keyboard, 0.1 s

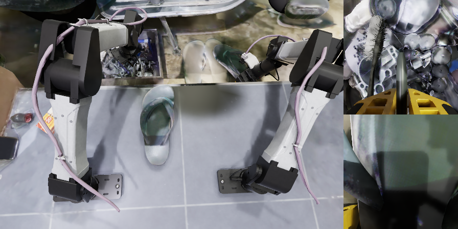R 388 718 421, -16 97 18, 81 2 59, 94. L -203 621 464, -37 86 34, 73 4 69, 10. Camera 719, 2 95 30, 100 -2 0

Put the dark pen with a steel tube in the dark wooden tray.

L> x10
